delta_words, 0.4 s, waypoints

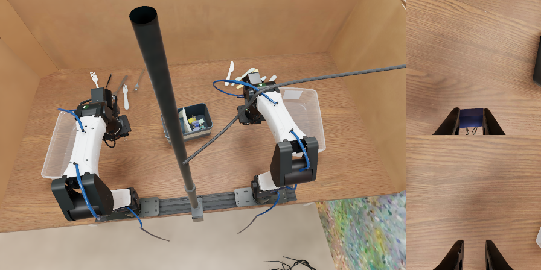R 164 801 474, -1 99 16, 100 0 10, 19. L -323 784 416, 0 97 24, 93 -9 35, 20. Camera 965, -2 89 46, 100 2 0

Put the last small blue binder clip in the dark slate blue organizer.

R right 0 open 1 L right 170 down 13 away 9 tipnear 2 cw 1 tipright 1 close 5
